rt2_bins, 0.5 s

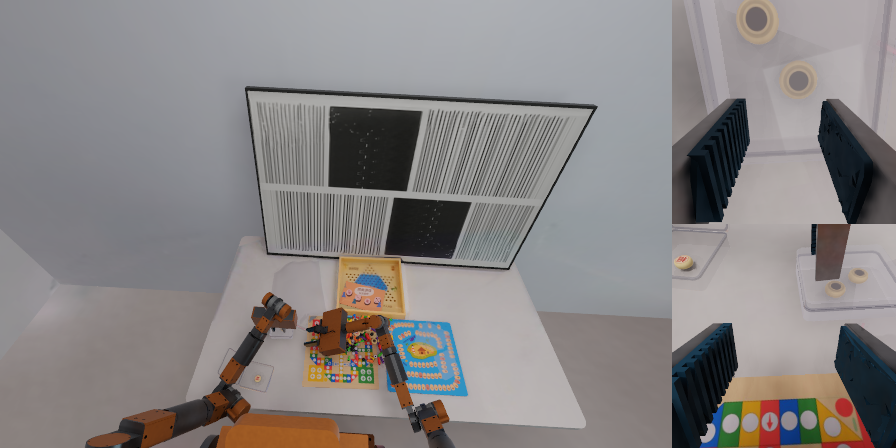R 482 32 72, 2 82 -57, 100 -3 -1, 49. L 525 160 41, 13 0 -99, -3 -100 0, 35. Camera -40 -63 1239, 70 1 -71, 5 -100 3

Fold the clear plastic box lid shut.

0 128 128 129 129 129 127 111 128 129 143 128 128 128 149
